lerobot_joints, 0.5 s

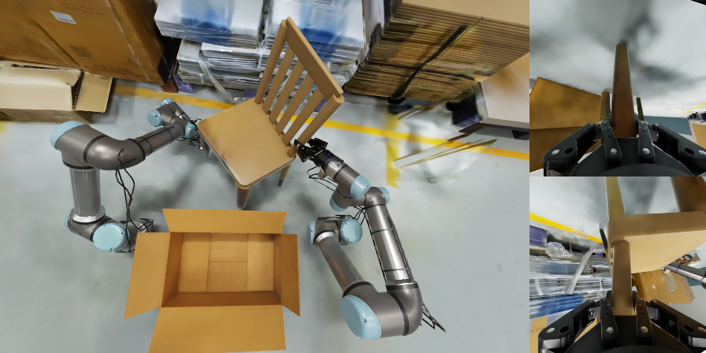R joints 92 -126 138 -168 -58 -4, 372 -254 535, 75 55 -36, -53 83 16, 43. L joints 63 -48 89 -97 -154 124, 479 174 179, -64 -68 -37, 74 -67 -6, 46. Camera 3 -4 1330, 25 -12 -96, -3 -99 11
{"right_j1.pos": 92.1, "right_j2.pos": -125.8, "right_j3.pos": 138.4, "right_j4.pos": -167.5, "right_j5.pos": -58.2, "right_j6.pos": -3.9, "right_grip.pos": 49, "left_j1.pos": 62.9, "left_j2.pos": -47.6, "left_j3.pos": 89.2, "left_j4.pos": -96.8, "left_j5.pos": -153.5, "left_j6.pos": 124.4, "left_grip.pos": 52}

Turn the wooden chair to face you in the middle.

{"right_j1.pos": 83.7, "right_j2.pos": -120.3, "right_j3.pos": 135.4, "right_j4.pos": -164.5, "right_j5.pos": -44.4, "right_j6.pos": -12.8, "right_grip.pos": 3, "left_j1.pos": 63.2, "left_j2.pos": -51.4, "left_j3.pos": 100.1, "left_j4.pos": -117.1, "left_j5.pos": -156.8, "left_j6.pos": 110.1, "left_grip.pos": 6}
